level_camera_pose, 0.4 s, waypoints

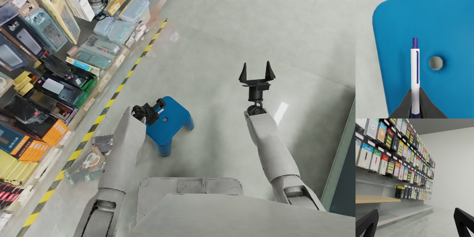R 338 630 474, -7 -54 84, 99 -14 -1, 89. L -123 893 346, 27 90 34, 61 11 -79, 9. Base. Camera 1156, 0 94 34, 100 0 0
R584658369493446584599486499089 L469723337527590534561511421009 B500500500

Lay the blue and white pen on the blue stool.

R584658369493446584599485499089 L470724338528590533560510421002
